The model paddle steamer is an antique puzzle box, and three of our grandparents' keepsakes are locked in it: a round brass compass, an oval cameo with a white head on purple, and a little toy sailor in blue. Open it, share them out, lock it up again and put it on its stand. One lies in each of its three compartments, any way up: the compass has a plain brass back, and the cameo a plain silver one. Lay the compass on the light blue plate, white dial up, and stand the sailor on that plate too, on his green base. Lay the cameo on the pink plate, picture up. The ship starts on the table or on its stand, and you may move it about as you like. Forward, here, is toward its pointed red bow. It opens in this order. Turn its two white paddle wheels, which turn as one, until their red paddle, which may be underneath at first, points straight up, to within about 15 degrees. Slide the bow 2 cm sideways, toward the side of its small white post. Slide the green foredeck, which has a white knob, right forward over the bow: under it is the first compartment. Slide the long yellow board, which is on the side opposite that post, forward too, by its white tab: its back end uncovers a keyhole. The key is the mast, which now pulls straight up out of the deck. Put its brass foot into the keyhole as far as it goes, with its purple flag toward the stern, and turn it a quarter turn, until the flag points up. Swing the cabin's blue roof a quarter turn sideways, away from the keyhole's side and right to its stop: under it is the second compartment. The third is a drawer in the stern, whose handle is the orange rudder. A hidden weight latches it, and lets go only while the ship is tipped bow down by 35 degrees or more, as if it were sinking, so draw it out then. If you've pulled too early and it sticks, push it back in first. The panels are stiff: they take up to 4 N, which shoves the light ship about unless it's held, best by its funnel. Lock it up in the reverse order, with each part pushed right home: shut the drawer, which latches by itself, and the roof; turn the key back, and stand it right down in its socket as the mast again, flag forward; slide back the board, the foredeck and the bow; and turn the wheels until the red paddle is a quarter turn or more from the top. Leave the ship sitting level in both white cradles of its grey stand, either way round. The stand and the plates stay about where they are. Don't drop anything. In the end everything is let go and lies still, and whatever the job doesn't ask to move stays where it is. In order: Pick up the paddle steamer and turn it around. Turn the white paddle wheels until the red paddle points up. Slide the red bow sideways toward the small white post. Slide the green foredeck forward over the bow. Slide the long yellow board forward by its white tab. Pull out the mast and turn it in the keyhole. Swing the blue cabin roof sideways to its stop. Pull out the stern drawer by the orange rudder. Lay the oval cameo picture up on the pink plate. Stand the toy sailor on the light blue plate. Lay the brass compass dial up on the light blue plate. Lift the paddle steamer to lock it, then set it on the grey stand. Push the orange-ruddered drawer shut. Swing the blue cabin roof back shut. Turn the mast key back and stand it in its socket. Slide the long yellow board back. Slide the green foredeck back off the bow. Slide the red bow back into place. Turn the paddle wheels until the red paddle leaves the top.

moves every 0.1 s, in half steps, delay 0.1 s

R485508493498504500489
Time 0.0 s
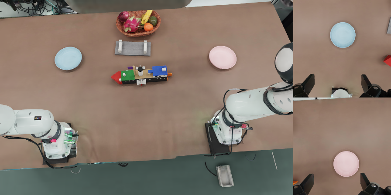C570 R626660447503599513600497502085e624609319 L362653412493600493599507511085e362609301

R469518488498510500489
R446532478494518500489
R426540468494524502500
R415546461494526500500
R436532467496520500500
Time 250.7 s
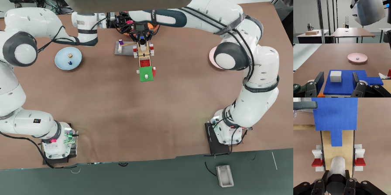C570 R495712407508597476599495511031e583631350 L481707446596524514515500401055e373631346

R511500493 L419498454497502518500
R504500496 L418508447496504522500
L410514443496504524500
L423510454496502520500
L426516452496502522500
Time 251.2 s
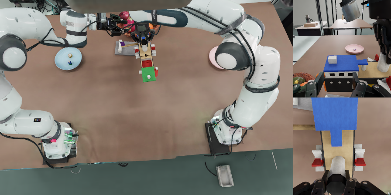C570 R496711407509597476599494512031e583630349 L468708439593534514514501401055e370623337

L426528446494502524500
L428536446494504526500
L434544449496502526500
L445546458496500526500
L457544464498500524500
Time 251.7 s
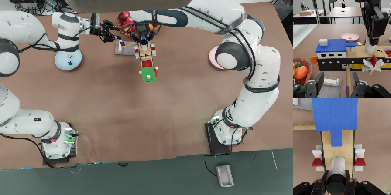C570 R496711407509597476599494512031e583630350 L458715429588546511512500401055e368619330

L466538471498500520500
L474530478499500518500
L479520486499500514500
L485516491499500512500
L487512493499500512500
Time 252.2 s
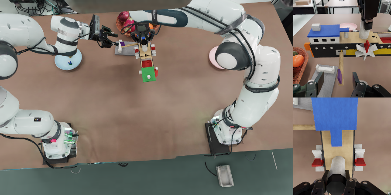C570 R496711407509597476599494512031e583630350 L455721425585552510512500401055e369617328

L489514493499500512500
L489514493499500512500
L491514493501500512500
L491512493501500510500
L490508497501500508500
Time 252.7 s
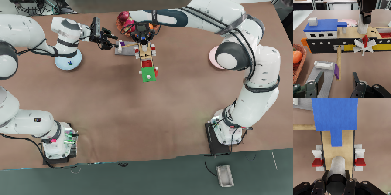C570 R496711407509597476599494512031e583630350 L454725423583555510512500401055e369617328

L490502499501500508500
L492498501502500506500
L492496503502500506500
L492496501502500506500
L492496501502500506500
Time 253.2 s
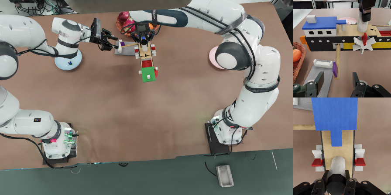C570 R496711407509597476599494512031e583630350 L454725423582556510512500401055e369617327

L494496502
L496496500
hold
hold
hold
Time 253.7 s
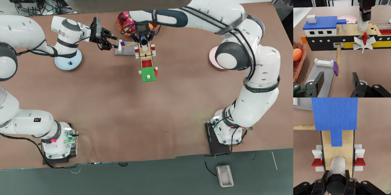C570 R496711407509597476599494512031e583630350 L453724423581558510512501401055e369617326

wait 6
L503504508492502499500
L505508514482504497500
L509510519478506496500
L514514527477508492500
L532526529485506493500
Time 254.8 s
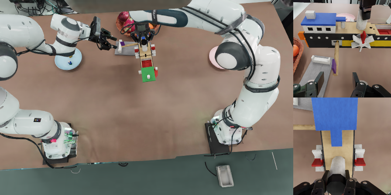C570 R496711407509597476599494512031e583630350 L452725422580560504511492401055e369618328

L548536526491504493500
L561542519494504494500
L565542515496502496500
L559536519
L553528520
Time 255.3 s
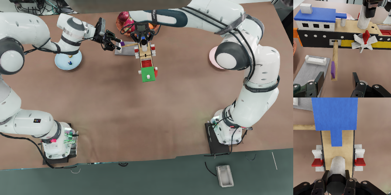C570 R496712407509597476599494512031e583630350 L459732423580560499508488401055e371622335

L544520522500498494500
L538516521500498494500
L534514521501496492500
L530510520501496492500
L526506520501496492500
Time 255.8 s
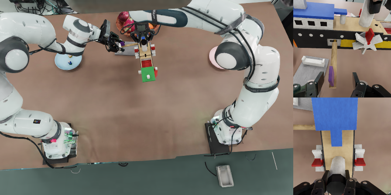C570 R496712407509597476599494512031e583630350 L463735423580560499507488401055e372624338

L523502520501496492500
L520500522501496492500
L519500520501496492500
L519502520501496492500
L517502517500496494500
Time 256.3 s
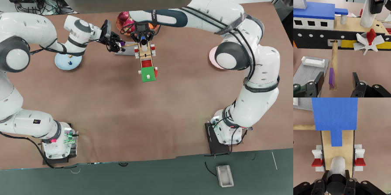C570 R496712407509597476599494512031e583630350 L464735424580559499508487401055e373625339

L511504513500498494460
L505502508502500496460
L500498504502502498460
L496496502502502498461
L496496498502502500476
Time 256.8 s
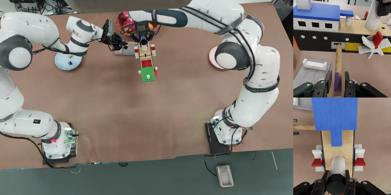C570 R496712407509597476599494512031e583630350 L466736426582558500509487401014e373626341

L496496496502502500486
L498498494500502500488
L498498494500502500488
L498498494500502500488
L498498494
L498498494
L498498494
L498498494
L496498494490502499490
L497498492480502498490
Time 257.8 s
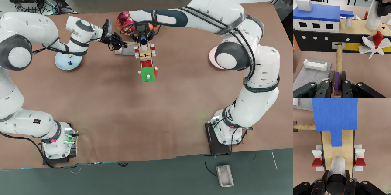C570 R496711407509597476599494512031e583630350 L466735426582557500508488401013e373627341

L497498492464502499490
L498500496452502500490
R504502504 L502500500444504500490
R506504506 L504502502442506497490
R508504507 L506504502440506497490
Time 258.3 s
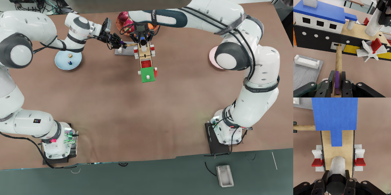C570 R495711406509597476599494512031e583630350 L465734424583553485507464407013e371630345

R508504507 L506504502440506497490
R508504507 L506504502440508499490
R506504504 L506502502440508499490
R504504504 L504502500440510499490
R504504502 L502502500440510499490
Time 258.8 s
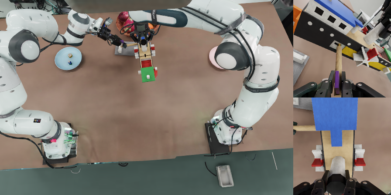C570 R496711407509597476599494512031e583630350 L466734424585542467503434425013e370639354

R502504500 L502502500440510499490
L502502500440512499490
L500502498440512499490
R500504498 L500500498440514499490
R500504498 L500500498440514499490
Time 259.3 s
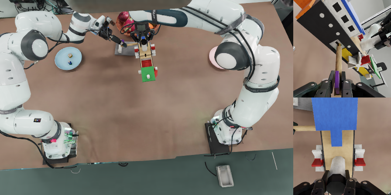C570 R496711407509597476599494511031e583630350 L466733424585524453499412453013e370653363

L500500500440514499490
L500500500440514497490
L500500500440512497490
L502498500438512495490
L502496502438510493490
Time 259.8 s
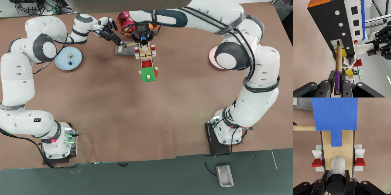C570 R496712407509597476599493511031e583630350 L465733424582505443495401485013e370669369

R498496500 L504496502440510493490
R498496500 L504496502442510493490
R498496500 L504498500458510497490
L506498500474508498490
L506498500498506502490
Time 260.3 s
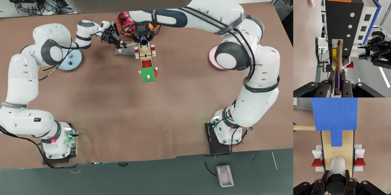C570 R496712407509597476599493511031e583630350 L465733424580485442490401512013e369681372

L504496498516504505490
R498496498 L504496496521502508490
R500498496 L506500494525502510490
R500502494 L507502491519502510490
R501504492 L507504489513502509490
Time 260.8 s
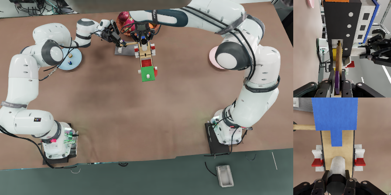C570 R496711408508597477599494511031e584630350 L465732426580490441490401503013e369682372

R501504492 L507508485507504509490
R501504492 L507510485503504508490
R500504494 L507510483503504508490
R500504494 L507510485501504508490
R500502496 L505510486502504506490
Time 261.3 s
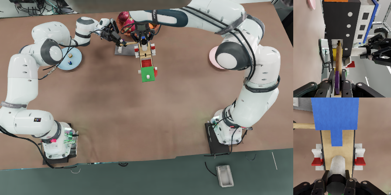C570 R496711407509597476599494511031e584630350 L465732426580492441491400501013e370680372

L505508490502502506490
R496500504 L503506492
R496498506 L500506494
R494498506 L500504496
R494498506 L500506496
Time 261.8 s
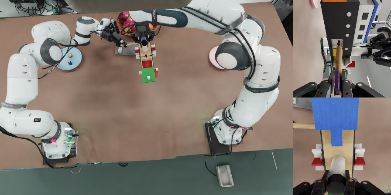C570 R497712406510596475599493512031e583630349 L466732425580495440494400500013e370678372

R494498506 L500506498
R494498506 L500506498
R495496508 L500504500
R495496508 L500504500
R493496508
R495496508
R496496506
R496496506
R496498504
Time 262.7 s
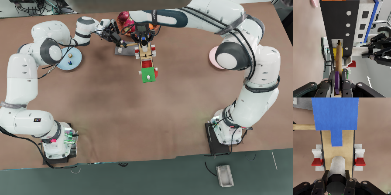C570 R496712407509597476599494512031e583630350 L466732424580495440494400500013e370677371

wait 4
R500498496
R500498496
R502498496
hold
hold
hold
L496502502
L492502501
L484502501
L474502500
L464502499
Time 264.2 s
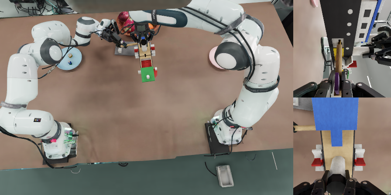C570 R496712407509597476599494512031e583631350 L465733424580495440494400500013e370678372

L458502499
L462502499
L464500499
L468498497
R502498496 L470496496
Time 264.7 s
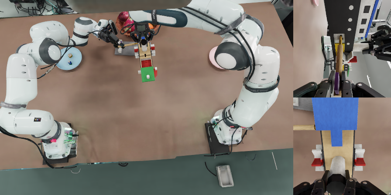C570 R496712407509597476599494512031e583631350 L461734424579495439494400500013e368678372

R502498496 L474494496
R502500496 L476490496
R502500496 L478486496
R502502496 L482484495
L484482495
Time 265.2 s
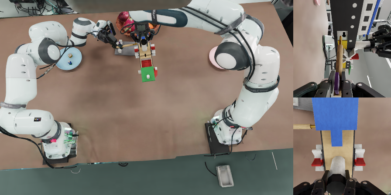C570 R496711407509597476599494512031e583631350 L458736424579495440494400501013e367677372

L486482495
L488482495
L488482495
L488482495
L488482497
L492486497
L496492498
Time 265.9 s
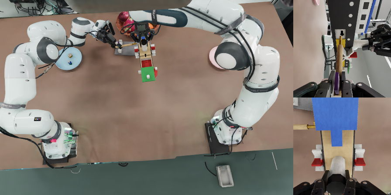C570 R496711407509597476599494512031e583631350 L456734423580495440494400500013e366676372

hold
L504502500
L504504502
L504504504
L504504506
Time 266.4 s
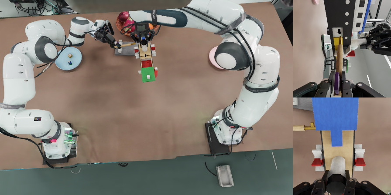C570 R496712407509597476599493512031e583630350 L456733423579495439494400500013e365674371

L504502506
L504502506
L476502496506504498490
L447500488510508499490
L447498488510508499490
L446486476518516497490
L455476464528524498490
L468470453538532497490
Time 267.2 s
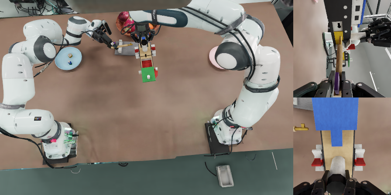C570 R496712406509597476599493512031e583630349 L449733420576498435491401492013e365672371

L478464452544536499490
L488464453546538500490
L492466455548538500490
L493470457548536500490
L493472459548536502490
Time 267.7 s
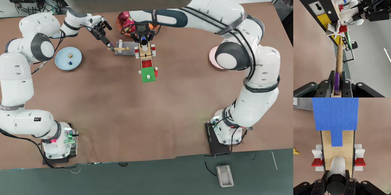C570 R496712407509597476599493512031e583630349 L446727412562517423484407467013e368663368

L491472459548534502490
L491474459548534504490
L493476459548532504490
L495478461550530504490
L497478464550530504490
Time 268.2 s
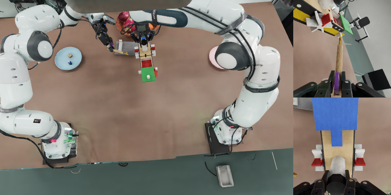C570 R496712407509597476599494512031e583630349 L447722407545540420474420446013e373651362

L499478464552530506490
L499478466552528506490
L501478466552528506490
L501478468552528506490
L501478468552528508490
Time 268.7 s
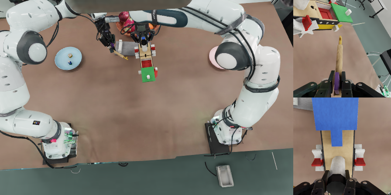C570 R496712407509597476599494512031e583630349 L449717402531564430463440429013e377637351

L504478470552528508490
L506476472552528508490
L510476475552530508490
L512476477552530508490
L514476479550528508490
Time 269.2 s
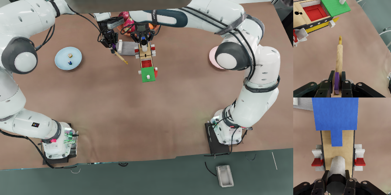C570 R496712407509597476599494512031e583630349 L452712398517584449451462421013e379625336

L518476481549528510490
L517476483551528510490
L521474486551528510490
L523472488551530510490
L525470490549530510490
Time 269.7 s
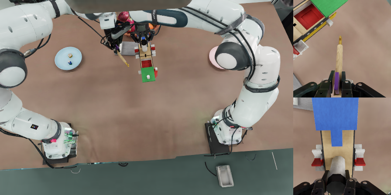C570 R496712407509597476599494512031e583630349 L457708395506597474439483423013e379617323

L527470492549530510490
L531470494549528510490
L532470497549528510490
L536470499549528510490
L540468499549526512490
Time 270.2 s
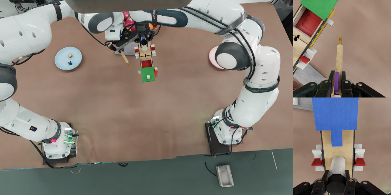C570 R496712407509597476599494512031e583630349 L464703394497600504424500435013e379613312

L542466499551524512490
L546466502549524510490
L550464502549524510490
L552464504549526510490
L554464506547526510490
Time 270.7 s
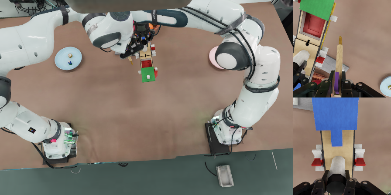C570 R496712407509597476599494512031e583630349 L472698395493594534412510454013e379612307

L558464505547526510490
L560462507545526510490
L567464511545528510490
L573468514544528507490
L561480513532520503490
